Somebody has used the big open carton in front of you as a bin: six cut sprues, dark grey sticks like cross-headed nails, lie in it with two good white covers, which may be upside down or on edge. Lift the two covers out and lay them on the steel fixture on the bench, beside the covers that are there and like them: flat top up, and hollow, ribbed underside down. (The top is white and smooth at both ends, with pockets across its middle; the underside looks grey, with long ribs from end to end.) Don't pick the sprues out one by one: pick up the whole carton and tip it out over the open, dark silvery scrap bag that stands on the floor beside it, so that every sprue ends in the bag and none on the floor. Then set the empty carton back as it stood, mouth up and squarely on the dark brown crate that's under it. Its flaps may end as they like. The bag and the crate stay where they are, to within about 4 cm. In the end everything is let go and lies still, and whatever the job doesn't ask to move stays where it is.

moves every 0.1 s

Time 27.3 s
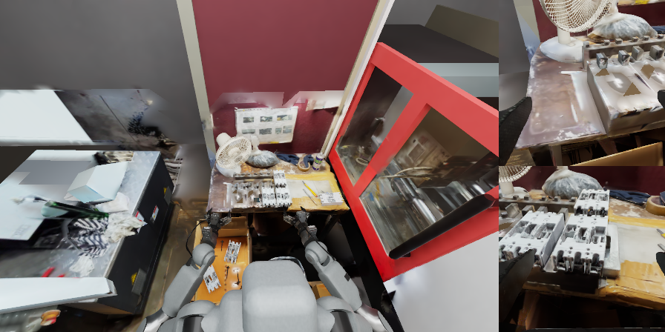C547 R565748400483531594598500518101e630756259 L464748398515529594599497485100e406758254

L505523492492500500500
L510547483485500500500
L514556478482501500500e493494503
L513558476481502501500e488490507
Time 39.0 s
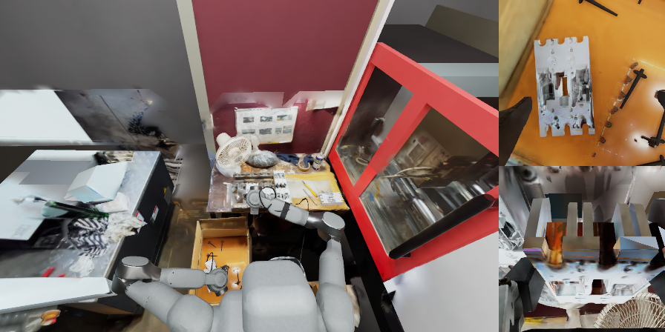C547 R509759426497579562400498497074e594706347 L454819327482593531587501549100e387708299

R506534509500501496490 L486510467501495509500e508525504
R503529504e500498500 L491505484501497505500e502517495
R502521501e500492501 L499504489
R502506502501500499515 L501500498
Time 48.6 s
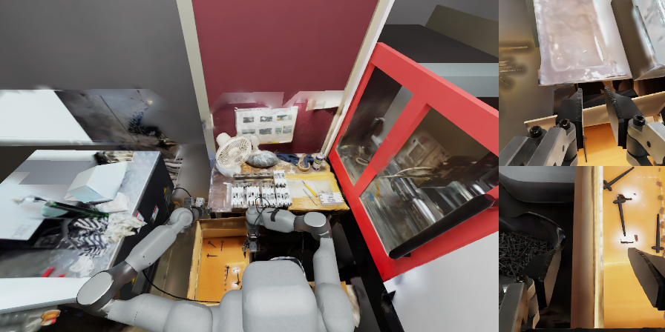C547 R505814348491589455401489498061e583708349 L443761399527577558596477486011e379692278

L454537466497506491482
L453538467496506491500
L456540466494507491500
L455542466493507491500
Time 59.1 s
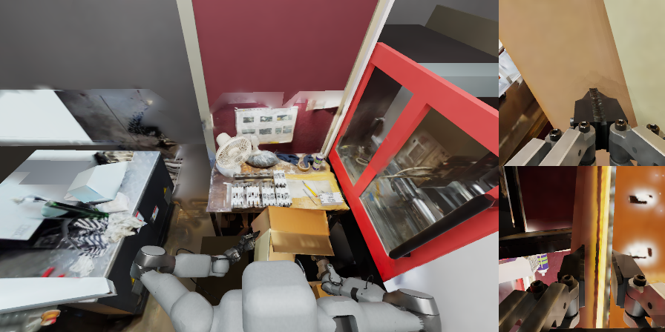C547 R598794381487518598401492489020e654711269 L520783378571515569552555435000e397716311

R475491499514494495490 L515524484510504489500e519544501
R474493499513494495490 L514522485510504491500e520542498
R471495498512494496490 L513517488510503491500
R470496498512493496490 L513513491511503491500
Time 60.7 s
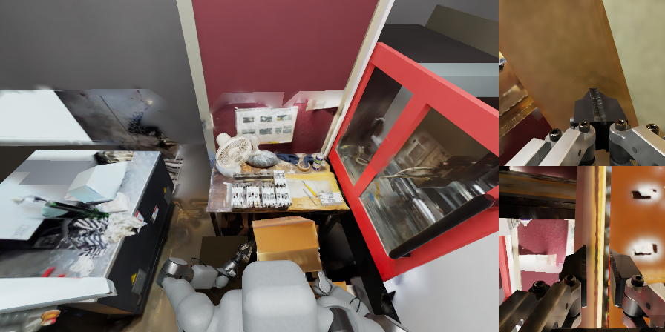C547 R594793384486488598402514488018e641742251 L516803376569480570564562454000e413745309

R474499494501493500490 L517489494501504498500
R474499493500494500490 L517489495501504498500
R474499493500494500490 L517489495501504498500
R474499493500493500490 L517489495501504498500
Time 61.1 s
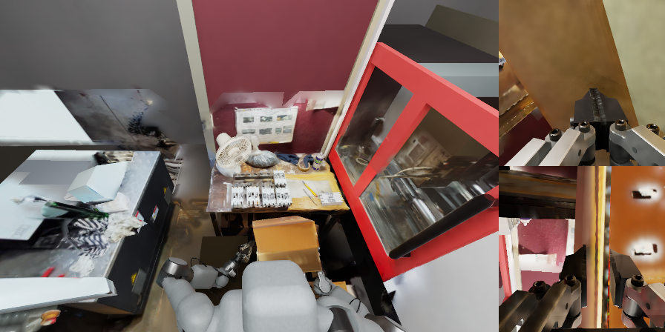C547 R594793384486487598402514488018e640742250 L516803376569481570564562454000e413745309

R474499494500493501490e501499502 L517489494501504498500
R474499494500493501490 L517489494501504498500
R474500493500494500490 L516489495501504497500
R474500493500494500490 L516489495501504497500
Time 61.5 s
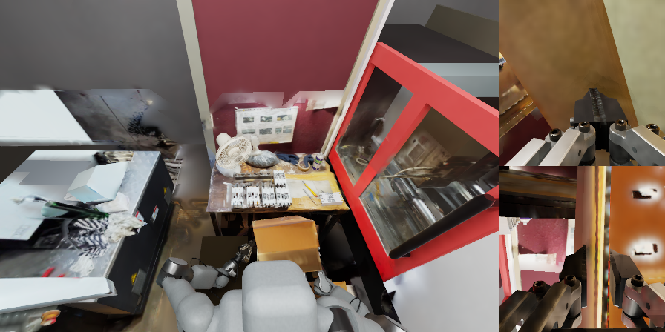C547 R594793384486487598402514488018e641741251 L516803376569480570564561454000e413745309

R474500493500494501490 L516489495501504498500
R474500493500494501490 L517489495501504498500
R474500493500494501490 L517489495501504498500
R473496495496493499490 L516487493498503497500
R473492496493492498490 L516485491494502495500
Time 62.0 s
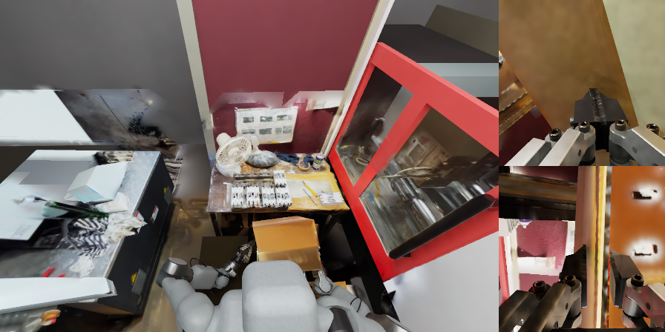C547 R594792384485491599402515487018e642738252 L516803375568482571565559452000e412743309

R468485495487492500490 L511477491488503495500
R464482494481494501490 L506470493483505497500
R458476494481494503490e519460507 L499462494482505498500
R456476494481495504490e514467508 L497459494482505498500e462455489
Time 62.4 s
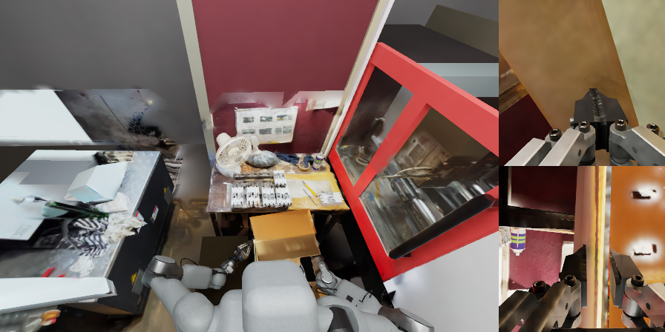C547 R590789384486519597402512483018e650724256 L512798373569501573565543438000e401731306

R452480493481494505490 L493460491482504499500e461454481
R449479494481493506490 L490457491482503499500
R445481493481493508490 L486455490483502500500
R441482492482493509490 L483456488483502502500
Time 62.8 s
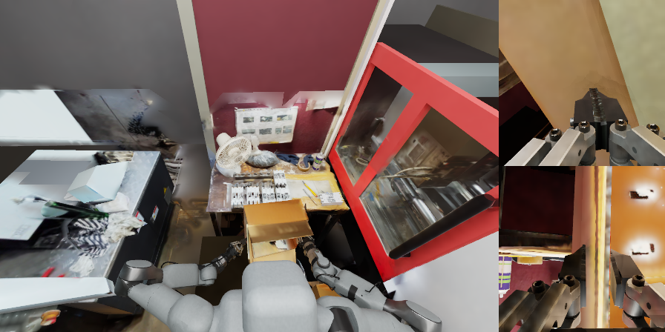C547 R578787382483548586402503480019e652719261 L501790370567526570565525428000e386712294

R433486489482493510490 L476458486483502503500
R428486488483494511490 L471457486484502503500
R421489483484494513490 L466459485485503503500
R417491480484494514490 L463460486486503504500
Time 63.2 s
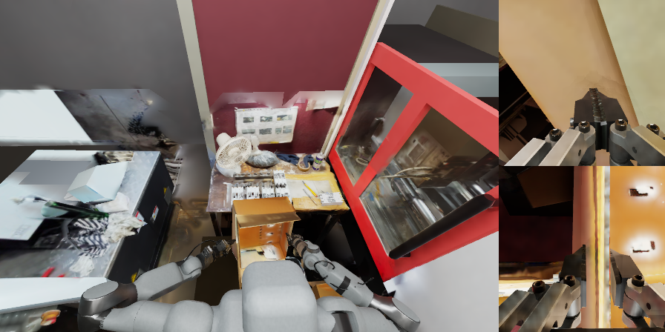C547 R562787378478566572403491479019e646734266 L485783364563548561565510425000e378696272

R416494475485495513490e470544542 L461464489488504504500
R415492474487496512490e470534547 L461467490489505504500
R415494469487496512490 L460474491489505503500
R415494466488497512490 L460478493490506502500
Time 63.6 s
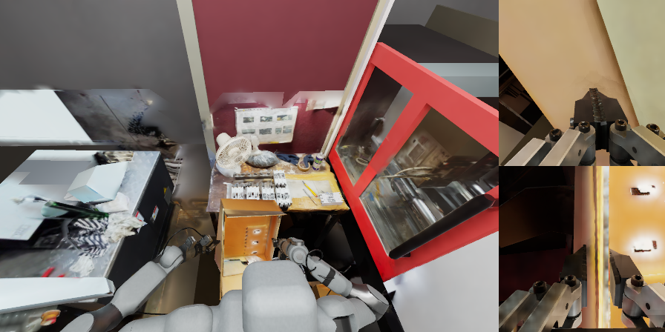C547 R540790370474577558403478486018e633751281 L463776359560565547563499422000e378692248

R417496464488499511490e460525542 L461484493490507502500
R418496462488499511490e460518545 L462487492489507502500
R421495463488499509490 L464492491488508500500e499495510
R423495462488500509490 L464496491487509499500e498496518
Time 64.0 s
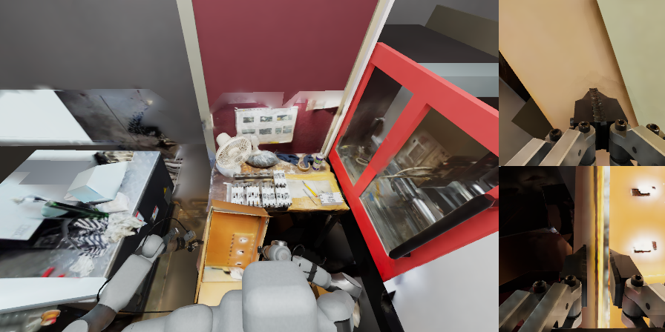C547 R515794355472586542405469499019e614759298 L439773356558575530558488419000e378692247

R426498462486500508490e478464583 L466507490484509499500
R436499465486500504482e473455585 L473512487481509497500
R446500474486499502482 L479519487479507496500
R453504479484499502482 L483524488478504496500
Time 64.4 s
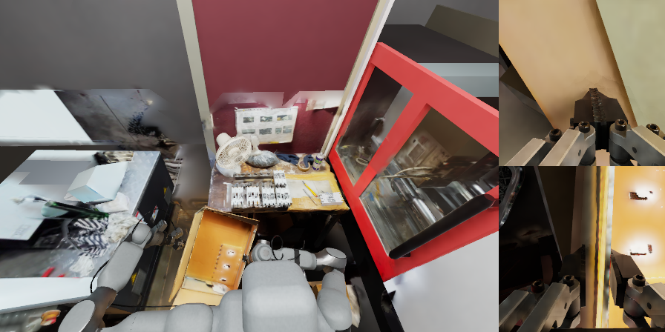C547 R496799339473594519405471511020e604748322 L421780353559580507553468421000e377693260

R468508486482498501490e475488526 L493532485477502495500
R478511493482496501490e483485522 L500536483477500494500
R487514503483495501490 L507539483478496494500
R492516506483494501490 L511540483478494494500
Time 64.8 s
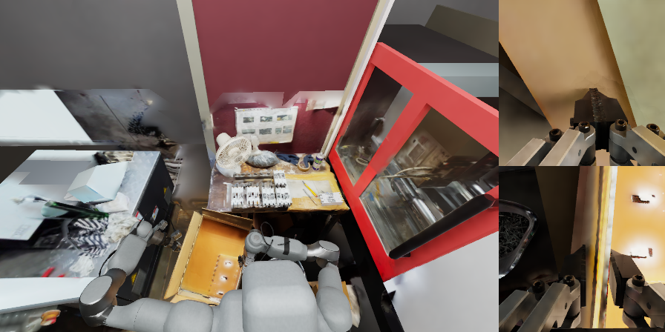C547 R494808333478597489403480512019e597744329 L418795348564576487554444437000e379697276

R498518511483492501490e490483518 L517541482479493493500
R501518515484491500490e487477523 L521541482480491493500
R504519520485491499490 L525540481482490493500
R504520519485491499490 L528539482483490493500
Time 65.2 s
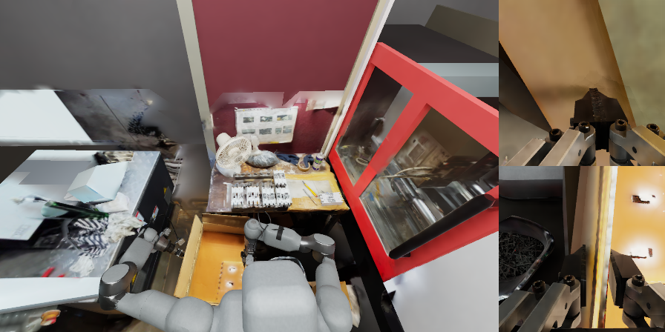C547 R500818337488592463401488501019e592739335 L422813342571568480558428462000e382705287

R500514516489493500490e476484518 L527527486487493493500
R494508511493496501490e481479518 L524516491492495494500
R491504507498499502490 L517508497497497495500
R489505503499501503490 L511507500499500496500e507503514
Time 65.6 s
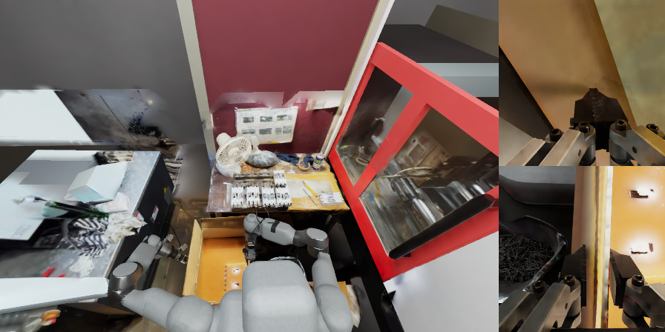C547 R504824341494589456400492496019e586734339 L426822338575563479558423473000e384711291

R490505500499500503490e496487508 L507506502500500498500e507500515
R491505499e496482510 L503506501
R496503501501500501490 L501504500500500499500
R500504502 L500505500500500500500
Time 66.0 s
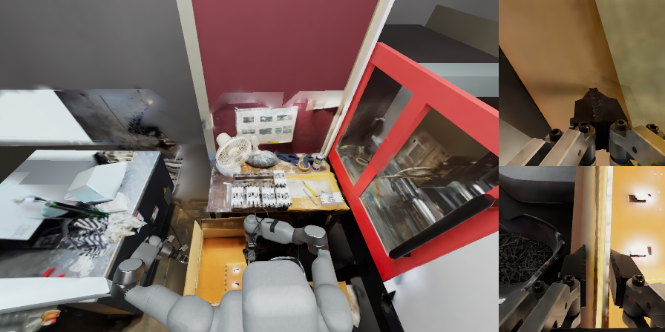C547 R504827341494589456401491496019e584730342 L426825339575563479558423473000e386711295

R498502501e498490505 L499503499
R498500501e498490505
R498499501 Le502498505
R498499501 Le502498505
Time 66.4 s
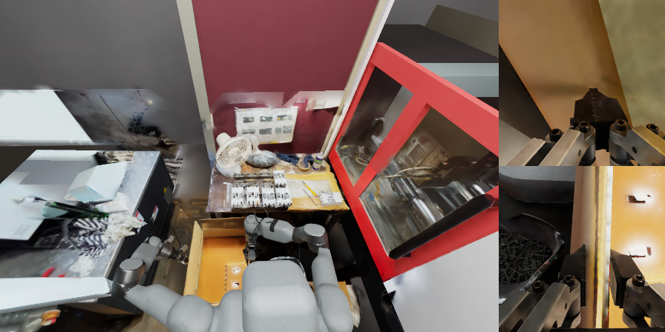C547 R504827341493589456401490496019e584728343 L425825338575563479558423474000e386711295

R498500501
R498500501
R498500501
R498499501
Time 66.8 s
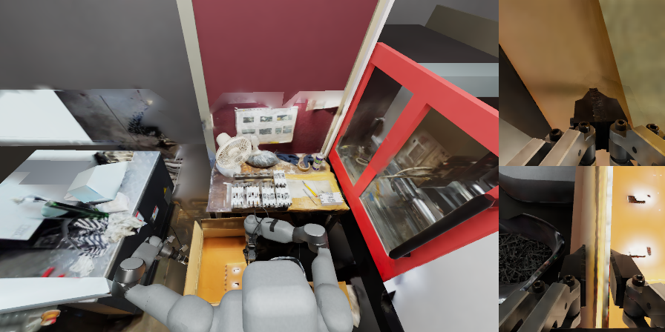C547 R504827341493589456401490496019e584728343 L425825338574563478558423473000e386711296

R498499501
hold
hold
R499500500500500500540 L493500501
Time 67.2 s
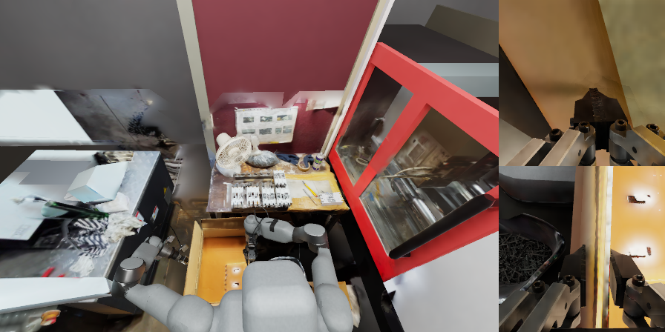C547 R504827341493589456401490496021e584727343 L425825339575563479558423473000e386711296

R500501500500500500540 L486499501
R502501500500500499536e497486507 L476497501
R503501500500500499517e497483508 L471496501
R507487509501499498505 L469495502
